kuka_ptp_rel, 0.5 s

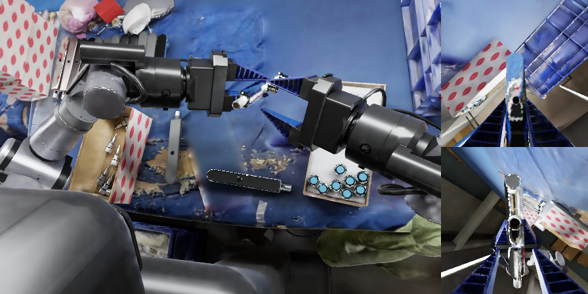R joints -6 -96 29 -129 -29 -24 85, 345 -129 201, 52 81 -26, -72 25 -65, 52. L joints -52 39 -37 -106 85 51 -14, 378 -113 170, 14 -86 -49, 71 -26 65, 29. Camera 143 -204 707, 21 30 -93, 6 -96 -29

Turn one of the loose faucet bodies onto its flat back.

R: PTP_REL {A1 -3.54, A2 2.04, A3 2.38, A4 0.24, A5 2.11, A6 2.10, A7 1.88}
R: GRIP(50.8)
L: GRIP(0.0)
